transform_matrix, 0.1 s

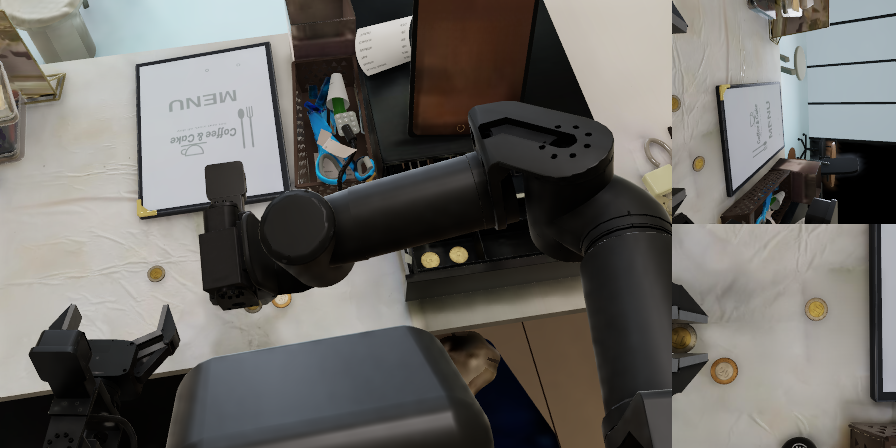R 370 75 65, 17 0 -99, 1 -100 0, 25. L 354 224 136, 95 -15 -27, -15 -99 0, 107. Camera 7 -9 891, 48 -5 -88, -14 -99 -2
right matrix: 0.986 0.007 0.167 0.370 0.007 -1.000 0.000 0.075 0.167 0.001 -0.986 0.065; gripper: 0.025
left matrix: 0.264 -0.152 0.952 0.354 -0.038 -0.988 -0.147 0.224 0.964 0.003 -0.267 0.136; gripper: 0.107

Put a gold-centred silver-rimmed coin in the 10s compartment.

right matrix: 0.984 0.006 0.177 0.376 0.006 -1.000 0.004 0.036 0.177 -0.003 -0.984 0.101; gripper: 0.000
